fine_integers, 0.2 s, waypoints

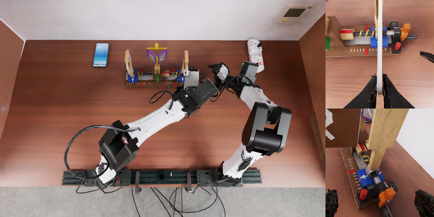R 458 -199 140, 49 81 -33, 87 -42 25, 79. L 375 -101 174, 69 -2 -72, -3 -100 0, 4. Camera 38 5 903, 31 0 -95, 0 -100 0
45841,-19921,13983,-18092,-13662,-14877,7866,37548,-10093,17425,29006,-424,11649,368

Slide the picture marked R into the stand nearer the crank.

45839,-19920,14005,-18090,-13665,-14880,7780,38594,-10053,17211,28966,191,12166,0
